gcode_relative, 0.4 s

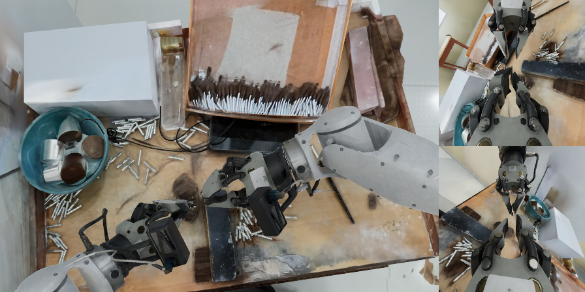R 313 45 117, -25 95 -21, 80 32 50, 16. L 302 92 104, 55 -73 -41, -80 -33 -50, 1. Camera 221 35 837, 24 -2 -97, -10 -99 0

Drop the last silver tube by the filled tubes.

T1 G91 G1 X-2.6 Y14.1 Z-5.0 A-0.1 B-0.1 C-0.1 S16.3
T2 G91 G1 X0.0 Y0.0 Z0.0 A0.0 B0.0 C0.0 S0.0
